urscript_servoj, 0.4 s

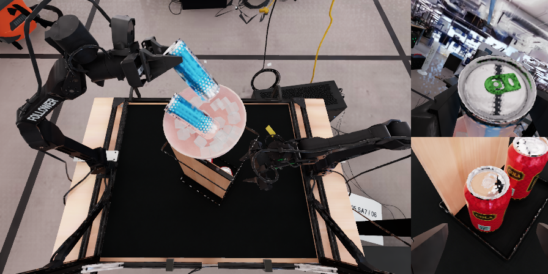R joints 6 63 35 -12 -1 0, -38 -134 148, -9 76 -64, 99 12 0, 77. L joints 18 82 112 -22 14 -31, 83 67 601, 7 -99 14, -88 1 48, 53. Camera -249 6 924, 41 1 -91, 1 -100 -1
servoj([0.1064, 1.1017, 0.6149, -0.2173, -0.0141, -0.0020]) # right
rq_move(8) # right
servoj([0.3205, 1.4326, 1.9534, -0.3783, 0.2456, -0.5399]) # left
rq_move(86) # left

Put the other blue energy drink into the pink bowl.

rq_move(9) # right
servoj([0.2497, 1.4142, 1.7749, -0.2715, 0.2154, -0.5592]) # left
rq_move(126) # left
